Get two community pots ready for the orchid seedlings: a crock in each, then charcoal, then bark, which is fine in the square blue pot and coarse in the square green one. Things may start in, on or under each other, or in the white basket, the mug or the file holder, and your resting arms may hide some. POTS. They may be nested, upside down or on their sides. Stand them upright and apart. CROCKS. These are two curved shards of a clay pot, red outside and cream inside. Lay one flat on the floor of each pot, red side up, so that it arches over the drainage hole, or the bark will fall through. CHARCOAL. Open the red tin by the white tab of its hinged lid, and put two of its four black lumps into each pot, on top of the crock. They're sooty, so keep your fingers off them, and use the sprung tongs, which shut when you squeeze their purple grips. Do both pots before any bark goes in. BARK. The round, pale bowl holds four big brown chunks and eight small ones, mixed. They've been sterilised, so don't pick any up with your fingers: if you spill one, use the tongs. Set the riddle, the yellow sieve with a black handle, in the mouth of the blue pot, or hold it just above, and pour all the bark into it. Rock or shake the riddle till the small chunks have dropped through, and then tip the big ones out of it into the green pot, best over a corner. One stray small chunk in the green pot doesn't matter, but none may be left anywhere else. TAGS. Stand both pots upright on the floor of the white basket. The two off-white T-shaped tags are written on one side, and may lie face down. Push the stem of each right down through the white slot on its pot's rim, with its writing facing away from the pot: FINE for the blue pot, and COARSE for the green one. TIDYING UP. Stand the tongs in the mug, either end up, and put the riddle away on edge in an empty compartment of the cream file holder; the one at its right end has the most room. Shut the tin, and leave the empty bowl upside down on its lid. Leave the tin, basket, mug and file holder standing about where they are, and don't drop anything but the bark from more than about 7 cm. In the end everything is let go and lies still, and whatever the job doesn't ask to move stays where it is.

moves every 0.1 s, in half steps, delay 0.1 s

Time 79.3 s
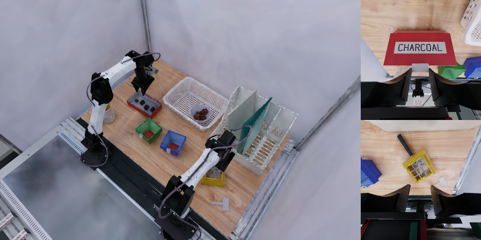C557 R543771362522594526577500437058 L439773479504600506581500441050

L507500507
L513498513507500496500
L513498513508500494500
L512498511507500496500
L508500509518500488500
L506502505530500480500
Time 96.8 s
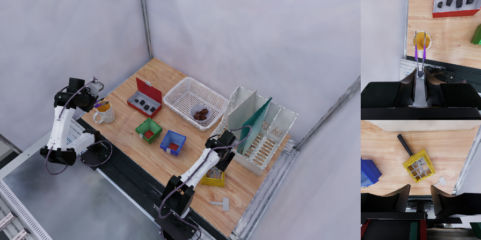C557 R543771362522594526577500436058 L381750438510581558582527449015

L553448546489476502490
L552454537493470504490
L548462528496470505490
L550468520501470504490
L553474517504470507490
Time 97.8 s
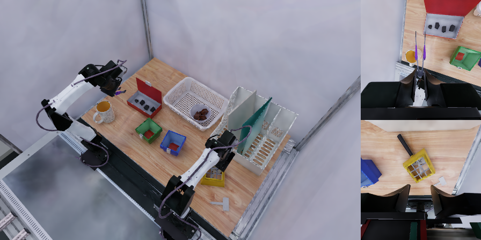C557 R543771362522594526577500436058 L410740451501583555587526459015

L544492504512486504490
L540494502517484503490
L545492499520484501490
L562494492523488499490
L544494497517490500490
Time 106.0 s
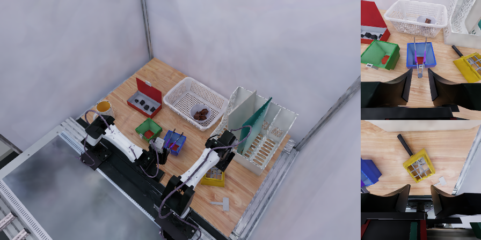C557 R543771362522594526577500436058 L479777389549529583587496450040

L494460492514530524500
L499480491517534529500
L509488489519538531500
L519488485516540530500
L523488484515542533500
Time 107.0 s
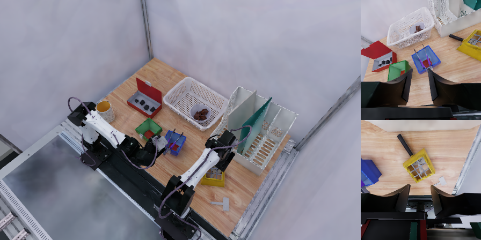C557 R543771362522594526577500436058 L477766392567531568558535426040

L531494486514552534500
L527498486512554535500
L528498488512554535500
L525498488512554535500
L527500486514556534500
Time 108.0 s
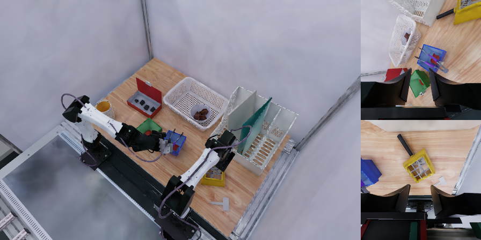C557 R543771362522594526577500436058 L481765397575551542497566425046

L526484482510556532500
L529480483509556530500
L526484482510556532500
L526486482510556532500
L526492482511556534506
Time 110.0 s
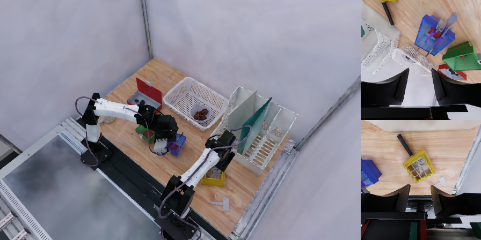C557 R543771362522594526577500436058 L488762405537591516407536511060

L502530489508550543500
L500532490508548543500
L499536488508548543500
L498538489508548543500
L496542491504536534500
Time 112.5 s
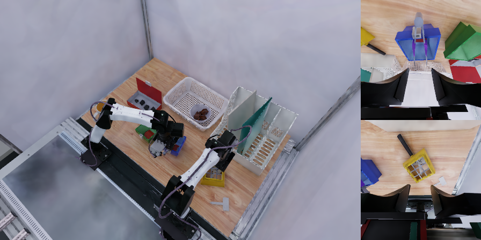C557 R543771362522594526577500436058 L488776405511598518414500551060

L500496500
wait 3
L501496502
L503496501
L503496501
L502514503
L503530505
L501530504
L499538506
L502534503
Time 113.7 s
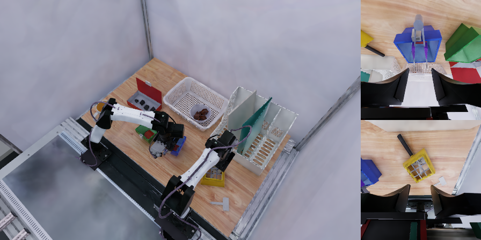C557 R543771362522594526577500436058 L488779405510598518414500551060

L499536503
L499530503
L499526503
L499524503
L497526502
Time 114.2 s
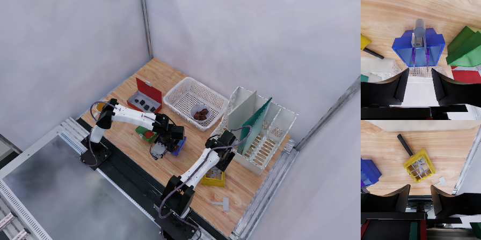C557 R543771362522594526577500436058 L489783405511598518414500551060

L495526503
L495528503
L495524503
L495518503
L495512503
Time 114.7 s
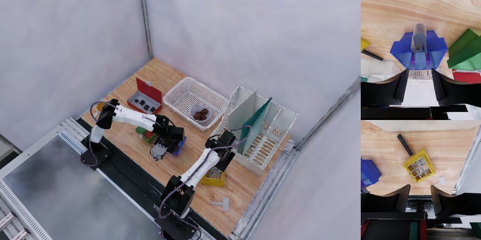C557 R543771362522594526577500436058 L489786405512598518414501551060

L495512503
L492512503
L492512503
L492510503
L497506502
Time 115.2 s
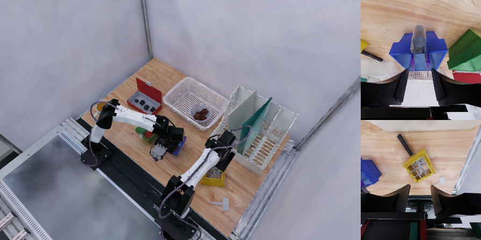C557 R543771362522594526577500436058 L489787405511598518414500551060

hold
hold
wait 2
L499500498500498500474
L499500498500498500474
L499500498500498500481
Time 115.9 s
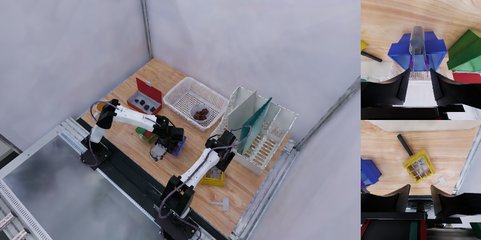C557 R543771362522594526577500436058 L489788405511598518414500551045

hold
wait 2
L499478498
L498454501
L499430503497494495500
L499410503496488491500
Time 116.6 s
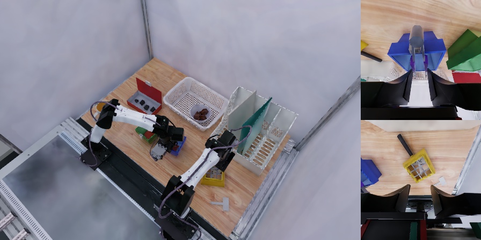C557 R543771362522594526577500436058 L489786405511598518414500551036

L492414510490476482500
L482420520486466476500
L475424531480460467500
L471424539477456462500
L472430541477456460500
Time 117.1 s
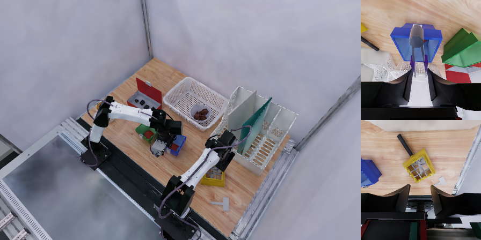C557 R543771362522594526577500436058 L486778409515598516408508538036

L481438540476456458500
L484448540475456456500
L485450542477456455500
L484450545476456454500
L487446545477458452500
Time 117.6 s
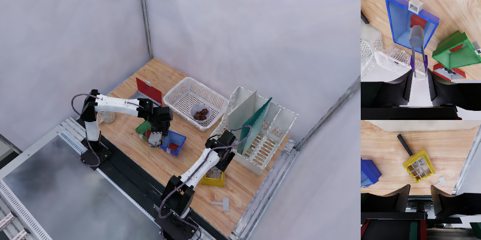C557 R543771362522594526577500436058 L478772419528595511404527509036

L488448547476458451500
L488450547479458451500
L487452548479458451500
L488452549479458451500
L489452551478458450500
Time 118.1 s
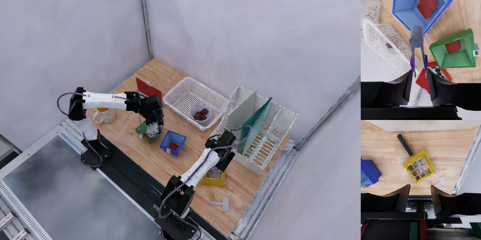C557 R543771362522594526577500436058 L470769430543590511413544480036

L490452553480460449500
L490454553480460449500
L490454553481460450500
L491452554481460450500
L489452556482462449500
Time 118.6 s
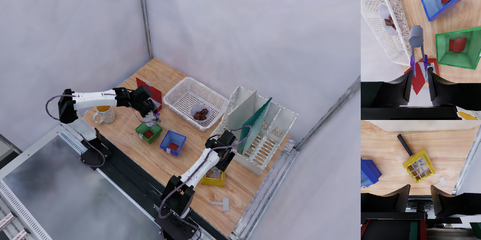C557 R543771362522594526577500436058 L462767441556582515432555451036

L489454556482462449500
L487454555484462448500
L489452556484462448500
L489452558486462447500
L490450560487464449500
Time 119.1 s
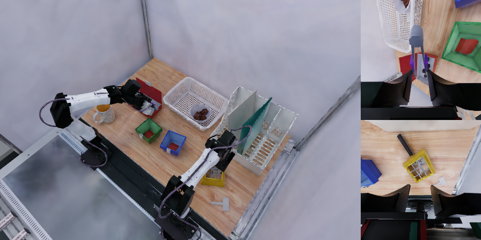C557 R543771362522594526577500436058 L454767453565572524460558429036

L490452560487464449500
L490452560488464447500
L489452558490464449500
L487452559490464449500
L488450561491464448500
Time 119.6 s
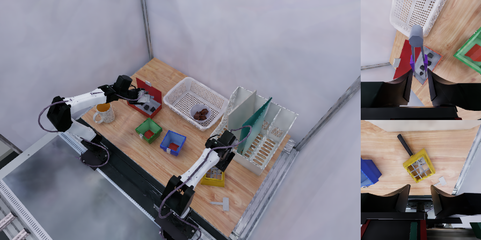C557 R543771362522594526577500436058 L446767465569563535493553416036

L487450562492462450500
L486452561492462450500
L487452562495462450500
L487454562495462450500
L487460562496462452500
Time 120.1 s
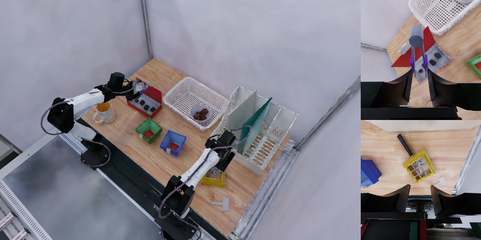C557 R543771362522594526577500436058 L438768476569554548528542414036

L487464562495462453500
L487470562493462454500
L484474562493462454500
L484476559494460456500
L484480559495458457500
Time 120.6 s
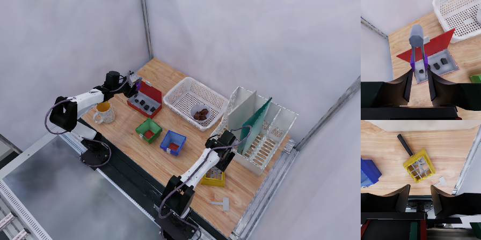C557 R543771362522594526577500436058 L432770485565546560556524421036

L485486553495456457500
L486488551498456458500
L489480541504466466500
L496476534509476474500
L501472530513484479500
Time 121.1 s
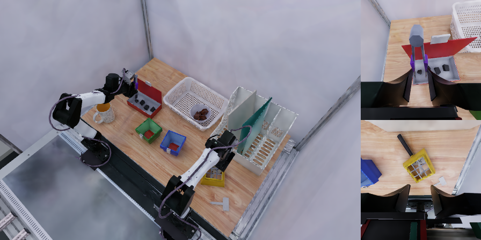C557 R543771362522594526577500436058 L429776489558544569575505434036

L502478528515488483500
L501482523513490487500
L501482523514490488500
L503478522517492489500
L503478522517492489500
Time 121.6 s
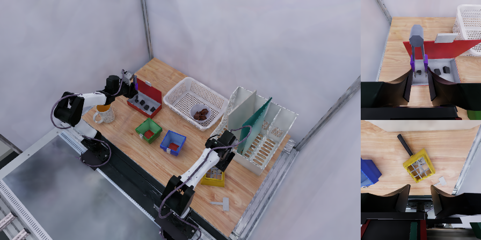C557 R543771362522594526577500436058 L428779490556543571579500438036

L505476521515494490500
L505470521516494492500
L507462522518496490500
L506462520518496490500
L505464518516498492500
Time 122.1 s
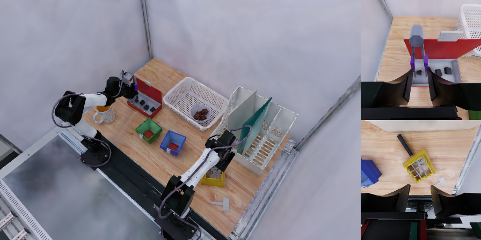C557 R543771362522594526577500436058 L428781491555542573580499440036

L505464518514498493500
L506466515513498494500
L505472514511498495500
L504478509509498496500
L503484508506500498500
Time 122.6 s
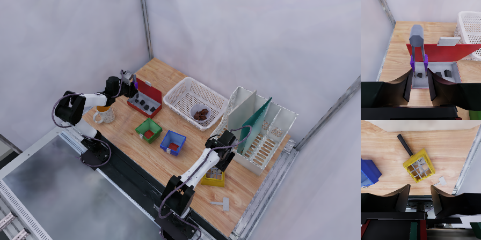C557 R543771362522594526577500436058 L428778492555537575581500441036

L502490503
L500496500
L500496500
L500496500
L500496500
L502496499
L502496499
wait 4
L501496502
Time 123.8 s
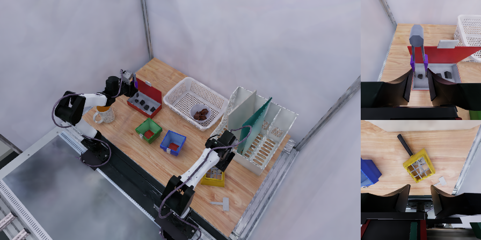C557 R543771362522594526577500436058 L428777493555536576581501441036

L501496502
L501496502
L501496502
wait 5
L497516499
L497532499
L496546498
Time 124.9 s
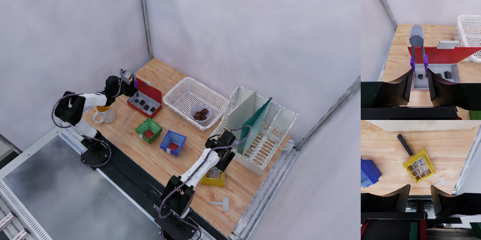C557 R543771362522594526577500436058 L428776493555535576581501441036

L495564496
L493568490
L492566488
L493552490
L494550492
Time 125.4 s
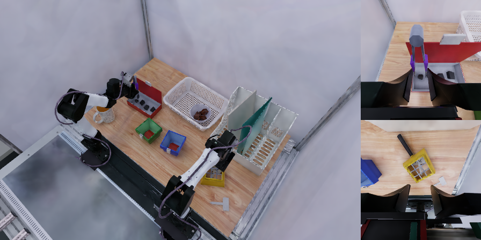C557 R543771362522594526577500436058 L428782494555535576581501441036

L493552490
L492550488
L492546488
L491548487
L491550487
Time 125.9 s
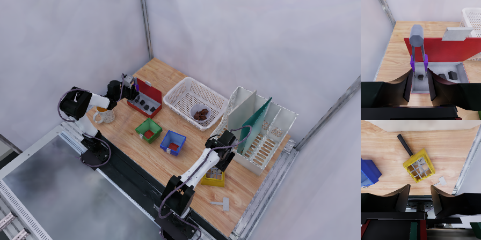C557 R543771362522594526577500436058 L429785494555534576581502441036

L491548487
L491540487
L491532487
L491530487
L490532485
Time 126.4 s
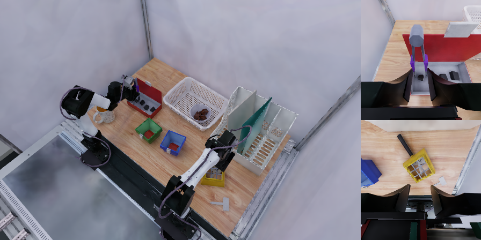C557 R543771362522594526577500436058 L429787494555533577581502441036

L490534485
L493532486494500502500
L496520491
L501506497
hold
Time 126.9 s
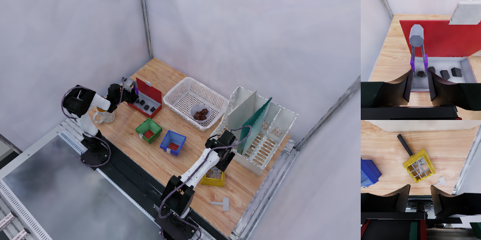C557 R543771362522594526577500436058 L427792492554536576581501441036

hold
hold
hold
hold
L500502500500500500484
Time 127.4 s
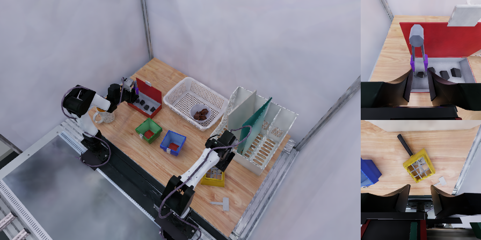C557 R543771362522594526577500436058 L427791492555535576581501441036

L499502498500500500484
L500500500500500500488
L499500498500500500492
L499500498500500500492
L499500498500500500492
L500478500
L501456502
L502424503
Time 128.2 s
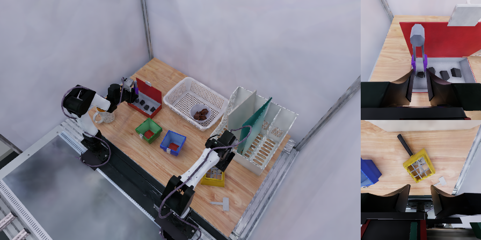C557 R543771362522594526577500436058 L427791492555535576581501441028

L506394508
L517370500502496499490
L524368481497494499490
L533392441489490505490
L545412409485488506490
